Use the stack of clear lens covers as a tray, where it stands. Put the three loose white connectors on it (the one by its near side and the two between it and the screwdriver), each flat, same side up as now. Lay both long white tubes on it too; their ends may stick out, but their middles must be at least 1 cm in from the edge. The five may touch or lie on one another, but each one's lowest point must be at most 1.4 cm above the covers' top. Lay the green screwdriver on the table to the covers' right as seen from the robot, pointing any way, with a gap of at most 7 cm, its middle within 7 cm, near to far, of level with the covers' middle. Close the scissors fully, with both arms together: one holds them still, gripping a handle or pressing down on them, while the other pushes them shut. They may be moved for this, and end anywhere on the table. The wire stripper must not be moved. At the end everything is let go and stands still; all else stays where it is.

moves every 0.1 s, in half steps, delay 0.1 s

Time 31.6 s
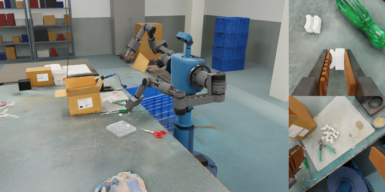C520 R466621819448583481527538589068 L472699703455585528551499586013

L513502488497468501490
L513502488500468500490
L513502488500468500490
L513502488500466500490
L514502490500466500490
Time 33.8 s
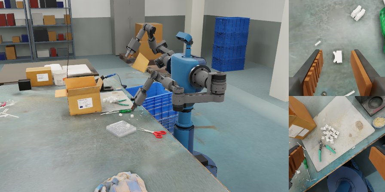C520 R466621819448583481527538589068 L480688695446584497493499600029

L500400481507536509500
L498442487505518504500
L498484493
hold
hold
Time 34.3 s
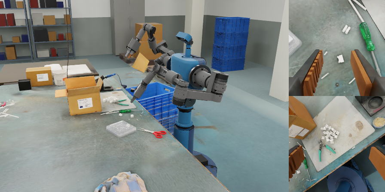C520 R466621819448583481527538589068 L480672692443581511512495599029

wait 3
L500504500498502499500
L503510499497506497500
L503514497498508495500
L504516495496510492500
L505520493497514490500
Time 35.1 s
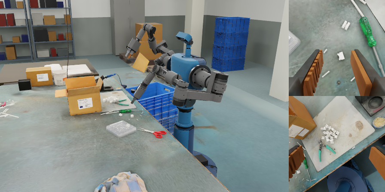C520 R466621819448583481527538589068 L481675692446583512517497599029

L506524494498516489500
L507526492498516489500
L508528495498520489500
L510528495498522489500
L512528496500522487500
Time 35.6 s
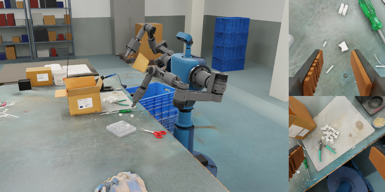C520 R466621819448583481527538589068 L483681690458589518534498594029

L512530496502526488500
L511528498504528489500
L511526498505526491500
L511526500507528492500
L512524502509530493500
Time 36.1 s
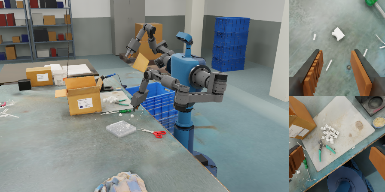C520 R466621819448583481527538589068 L486689690472592529557491582029

L512520502510528495500
L508518501512528496500
L506516502515528499500
L505512504516526502500
L503510503516526504500
